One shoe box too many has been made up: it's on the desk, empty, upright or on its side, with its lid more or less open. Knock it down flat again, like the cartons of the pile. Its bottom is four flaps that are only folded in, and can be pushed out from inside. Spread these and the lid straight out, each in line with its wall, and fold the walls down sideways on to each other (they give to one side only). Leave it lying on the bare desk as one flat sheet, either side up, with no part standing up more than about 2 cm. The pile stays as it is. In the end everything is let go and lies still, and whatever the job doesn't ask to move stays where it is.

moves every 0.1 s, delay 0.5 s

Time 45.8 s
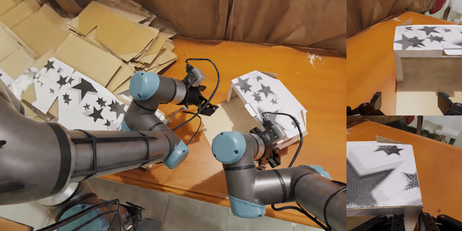C561 R572675310563574523535500406021 L523661353564571528539501408088

hold
hold
hold
hold
R500500500500500499533
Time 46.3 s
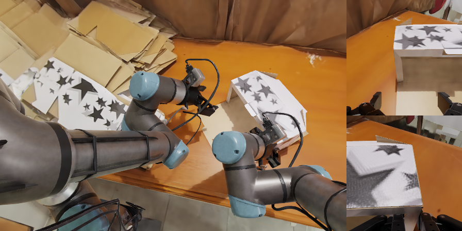C561 R572675310562575523535500406021 L523661353564572528539501408088

R500500499500500499533
R500500499500500499533
R499501499500500500533
R499501500500500500529
R499501500500500500513
hold
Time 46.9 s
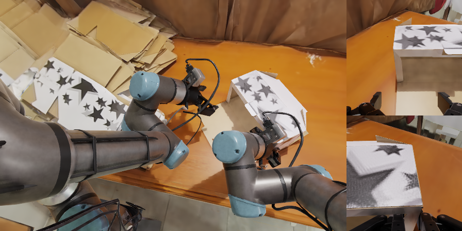C561 R572675310562575523535500406021 L523661353564572528539501408088

hold
hold
hold
hold
hold
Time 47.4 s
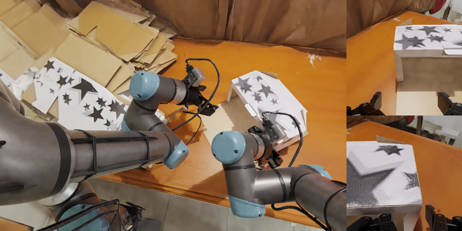C561 R572675310563574523535500406054 L523661353564571528539501408088

hold
R497495499
R493490497
R490486496
R487483495
R486482494
R485481494
R487484495
R489482496499500503500
R490481497499499504500
R492483498499499505500
R494482500498499507485
